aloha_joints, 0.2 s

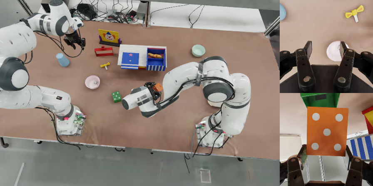R joints 65 28 20 -114 -49 89 -13, 222 -113 140, 62 -59 -52, 75 65 15, 60. L joints -10 -22 1 -141 1 120 -9, 416 473 285, 0 0 -100, 2 -100 0, 52. Camera -292 -4 1190, 40 2 -92, 8 -100 2
[-0.173, -0.387, 0.012, -2.467, 0.012, 2.101, -0.161, 0.62, 1.132, 0.483, 0.351, -1.987, -0.854, 1.554, -0.224, 0.71]

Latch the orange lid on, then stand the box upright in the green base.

[-0.173, -0.387, 0.012, -2.467, 0.012, 2.101, -0.161, 0.62, 1.127, 0.473, 0.354, -2.004, -0.861, 1.558, -0.222, 0.23]
